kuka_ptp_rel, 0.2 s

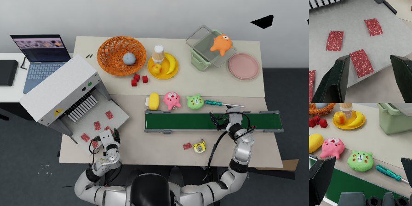R joints -29 -67 -27 4 39 57 46, 351 -292 226, 84 34 -43, 38 -93 -1, 82. L joints -16 58 -4 -49 -103 33 88, 278 210 126, 81 28 -51, 34 -94 2, 48. Camera 79 -5 1034, 36 0 -93, 0 -100 0

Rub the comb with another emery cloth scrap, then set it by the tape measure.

L: PTP_REL {A1 -0.07, A2 0.08, A3 -0.15, A4 -0.03, A5 0.00, A6 -0.11, A7 0.03}
L: GRIP(48.4)
